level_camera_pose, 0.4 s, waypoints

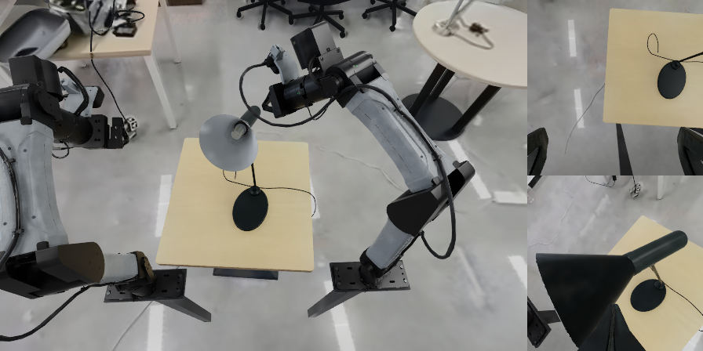R 12 483 487, -63 69 36, 70 31 64, 0. L -367 518 412, 0 88 47, 100 -1 2, 98. Camera 1141, 1 85 52, 100 -1 0
R503621372437569536570531564000 L408630353500588547600499502098

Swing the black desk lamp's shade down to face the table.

R488623372438570536571530564000
